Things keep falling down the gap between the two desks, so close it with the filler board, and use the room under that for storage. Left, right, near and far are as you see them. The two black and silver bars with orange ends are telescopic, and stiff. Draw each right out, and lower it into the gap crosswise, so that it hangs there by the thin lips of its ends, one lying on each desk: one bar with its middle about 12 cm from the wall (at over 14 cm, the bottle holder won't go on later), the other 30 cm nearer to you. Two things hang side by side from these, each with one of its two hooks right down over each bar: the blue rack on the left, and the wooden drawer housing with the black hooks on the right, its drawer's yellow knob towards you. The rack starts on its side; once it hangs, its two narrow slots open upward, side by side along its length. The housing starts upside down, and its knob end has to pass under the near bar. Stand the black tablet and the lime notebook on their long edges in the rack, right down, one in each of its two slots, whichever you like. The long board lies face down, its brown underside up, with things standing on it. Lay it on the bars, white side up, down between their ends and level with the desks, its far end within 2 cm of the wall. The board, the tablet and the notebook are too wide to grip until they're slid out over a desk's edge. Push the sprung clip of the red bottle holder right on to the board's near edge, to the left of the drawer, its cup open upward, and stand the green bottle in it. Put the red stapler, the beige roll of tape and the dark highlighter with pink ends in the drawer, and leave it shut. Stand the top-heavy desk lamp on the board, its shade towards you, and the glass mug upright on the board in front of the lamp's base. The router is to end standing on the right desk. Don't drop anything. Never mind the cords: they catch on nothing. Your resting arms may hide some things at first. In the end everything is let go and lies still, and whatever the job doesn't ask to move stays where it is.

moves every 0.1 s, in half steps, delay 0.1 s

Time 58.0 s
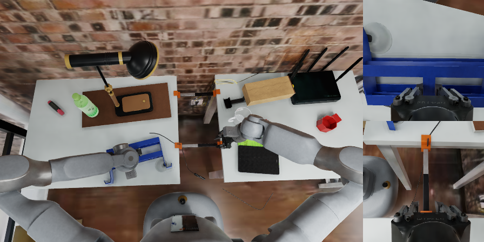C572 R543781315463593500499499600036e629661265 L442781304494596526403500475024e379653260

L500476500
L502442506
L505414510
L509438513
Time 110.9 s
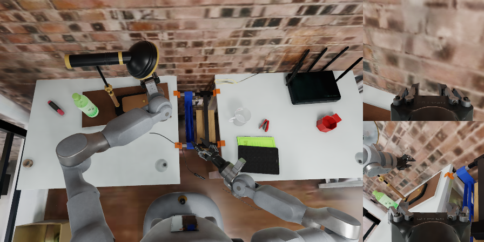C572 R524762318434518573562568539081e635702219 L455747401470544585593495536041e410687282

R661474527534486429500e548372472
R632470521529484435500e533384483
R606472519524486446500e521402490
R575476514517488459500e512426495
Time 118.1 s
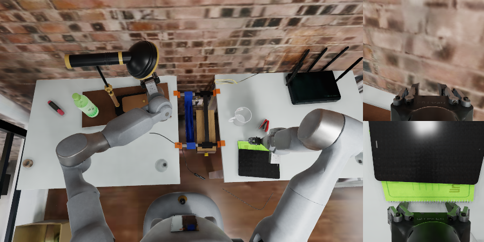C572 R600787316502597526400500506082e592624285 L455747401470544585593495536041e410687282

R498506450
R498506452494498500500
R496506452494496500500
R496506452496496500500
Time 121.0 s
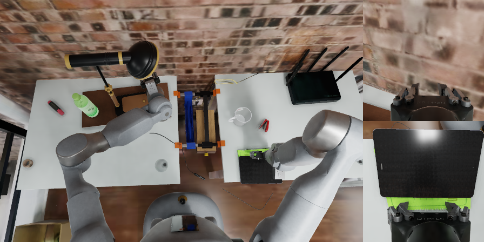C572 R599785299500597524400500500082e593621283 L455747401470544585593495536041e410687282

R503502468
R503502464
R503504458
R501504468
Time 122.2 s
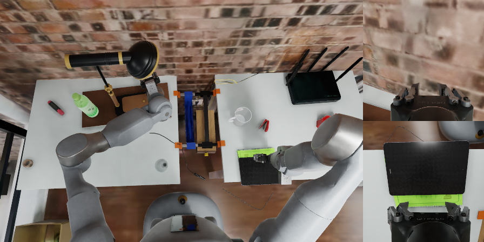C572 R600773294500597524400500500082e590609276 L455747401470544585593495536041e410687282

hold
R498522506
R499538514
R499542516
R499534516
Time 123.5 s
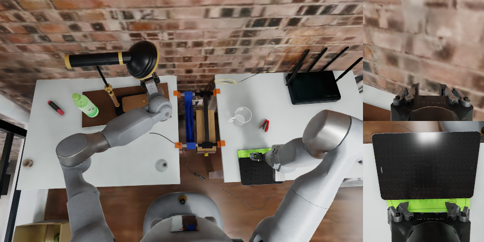C572 R599785298500597523400500500082e592620283 L455747401470544585593495536041e410687282

R500508502
R500508502
R500506504
R500502502
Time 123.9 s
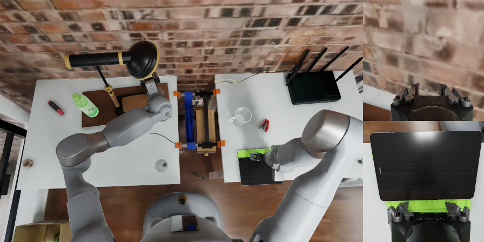C572 R599786298500597523400500500082e593622283 L455747401470544585593495536041e410687282

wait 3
R502502502
R502504500
R501504492
R501504484
R502504478
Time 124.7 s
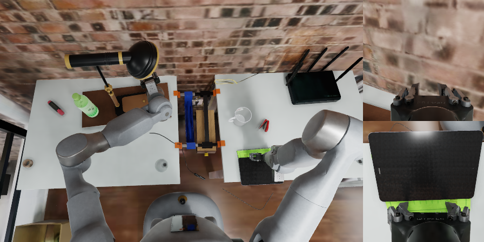C572 R599786298500597525400500501082e593622283 L455747401470544585593495536041e410687282

R502504474
R502506472
R501506468
R501506464
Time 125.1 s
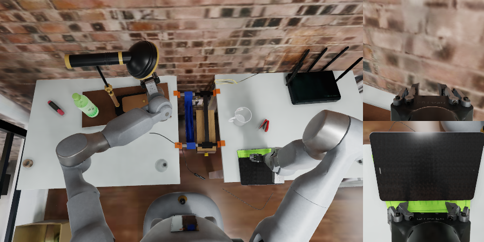C572 R599786297500597526400500500082e594622283 L455747401470544585593495536041e410687282

R501508464494500500500
R502508470494500500500
R502506474494500500500
R502506474494500500500
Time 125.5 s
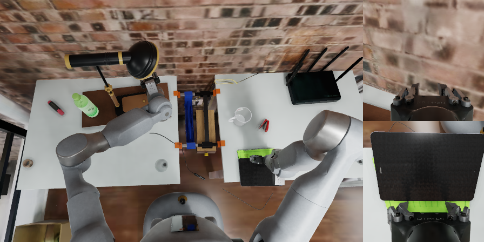C572 R599786295500597526400500500082e594622283 L455747401470544585593495536041e410687282

R500506476
R500506476
R500506476
R500506476
R500506476
R500506476
R500506476
R500506476
R500506476
R500506476
R501504484
R501502490
R501500488
R501500484
R501502482
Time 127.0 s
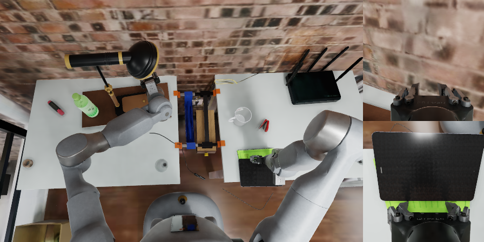C572 R599786295500597525400500500082e594622283 L455747401470544585593495536041e410687282

R500504480
R500504480
R501504482
R501496482
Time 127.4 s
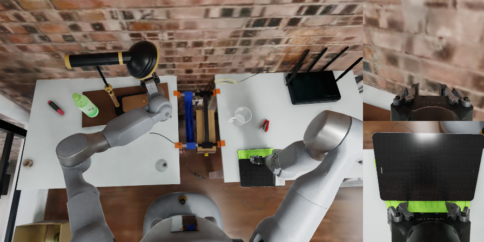C572 R599786295500597525400500500082e594621283 L455747401470544585593495536041e410687282

R501488484
R500448500
R497410516
R500434524
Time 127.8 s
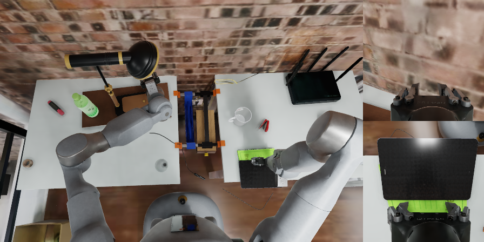C572 R599779292500598522400500500082e592617280 L455747401470544585593495536041e410687282

R501476514
hold
hold
R498498504
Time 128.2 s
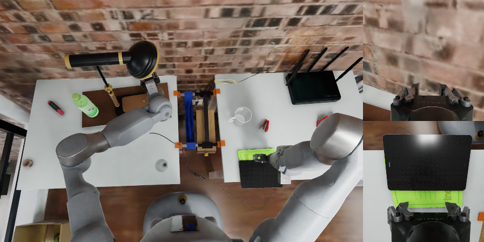C572 R599774294500597523400500500082e591610276 L455747401470544585593495536041e410687282

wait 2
R507498493500504502500e508498495
R527500468497514506500e529498484
R548504428493530513500e560500467
R557508393492542521500e584504449
R547512364490552529500e599512434
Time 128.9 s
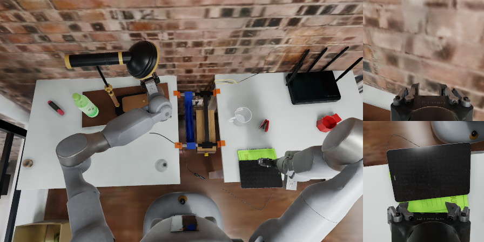C572 R605774285496598521401493514082e598610271 L455747401470544585593495536041e410687282

R527516343489560535500e608520421
R496518334489562541500e609532411
R463518338489562543500e603542407
R438514353491560543500e591552410
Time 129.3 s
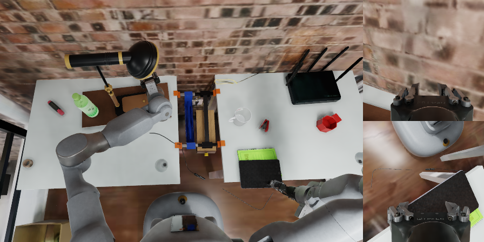C572 R607776255478596519421471553082e619615256 L455747401470544585593495536041e410687282

R422508376493556543500e578556417
R422504400493546537500e560554429
R434502429494534527500e542544446
R457500461497522516500e525528468
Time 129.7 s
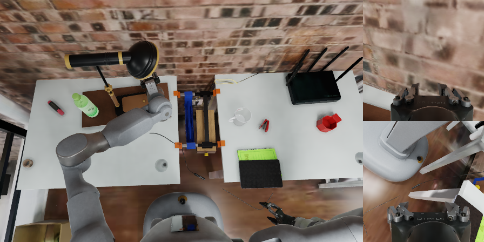C572 R591777231459587527458455579082e634625240 L455747401470544585593495536041e410687282

R481500486499508508500e511512487
R496500496
hold
hold
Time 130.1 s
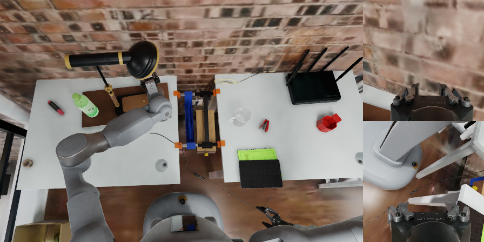C572 R588777229457586528463455581082e636628237 L455747401470544585593495536041e410687282

hold
R496502504502500502500e504506498
R487510515506500505500e511520489
R474518530515502511500e522542478
R464524545521504516500e531562465
R454526556528506520500e534578453
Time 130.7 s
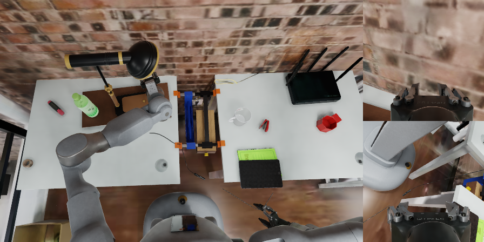C572 R584779234453581535466446577082e639634234 L455747401470544585593495536041e410687282

R454526570534508521500e535594439
R454524574538512523500e530606425
R462520579542518523500e523616412
R474514574544524521500e510622401
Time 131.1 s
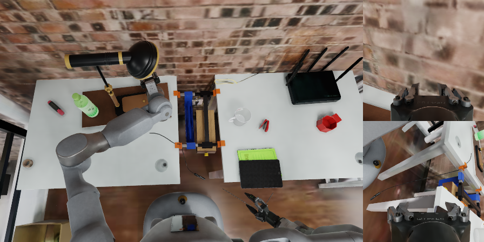C572 R574782248444560557482424562082e645652221 L455747401470544585593495536041e410687282

R490508571546528518500e495622392
R505506556545530514500e480618381
R529506538543536509500e464608375
R540506519538538503500e450598378
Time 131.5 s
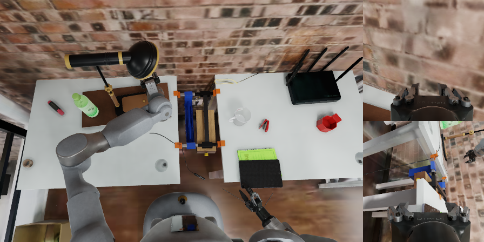C572 R572782262452529583503406534082e643676198 L455747401470544585593495536041e410687282

R548506500534538499500e436584381
R555508481530538496500e429572387
R558512467524536494500e423560396
R551512456517534493500e422546408
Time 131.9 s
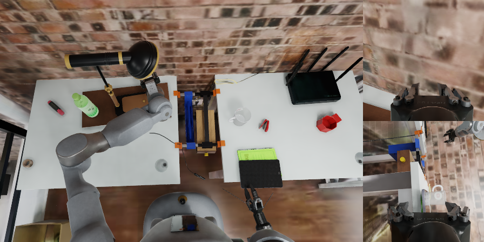C572 R581782262476506597508401508082e631693175 L455747401470544585593495536041e410687282

R546512450513530491500e428534424
R534510451509524491500e439524441
R527508460505518494500e452516458
R516506475504510496500e472508474
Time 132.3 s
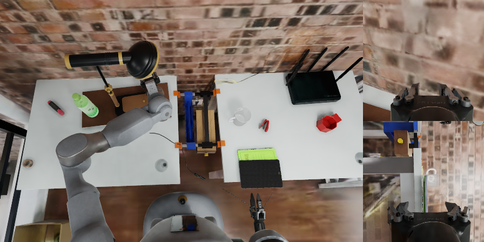C572 R589784253495497600504400497082e618700161 L455747401470544585593495536041e410687282

R507504489e487504491
R504502498
hold
hold
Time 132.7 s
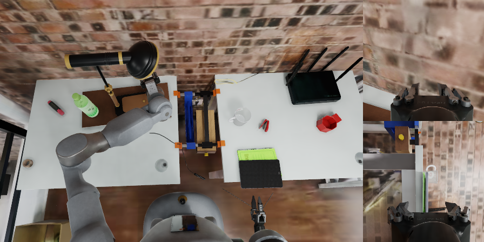C572 R590784251498496600502400496082e615701159 L455747401470544585593495536041e410687282

hold
R500498504500502500460
R500496506500502500460
R500498504500500500465
R500500500498500500484e489496487
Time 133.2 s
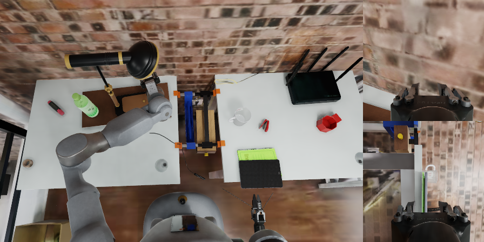C572 R590784252498496600502400496047e614701158 L455747401470544585593495536041e410687282

R502502500498500500494e489496487
hold
R500500520
R499500538
